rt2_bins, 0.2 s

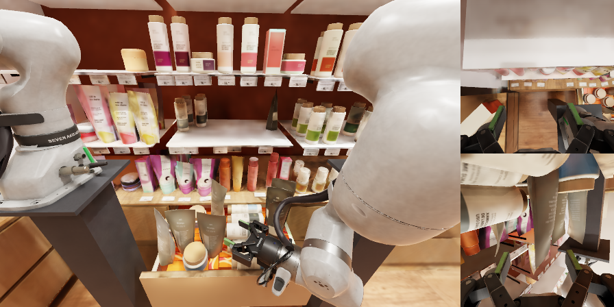R -58 -26 359, 58 81 -11, -81 59 5, 85. L 137 683 956, 49 -1 -87, 1 -100 2, 91. Camera -427 -3 851, 89 -3 -46, -2 -100 1

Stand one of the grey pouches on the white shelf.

0 128 128 128 128 128 128 17 128 128 128 128 128 128 0
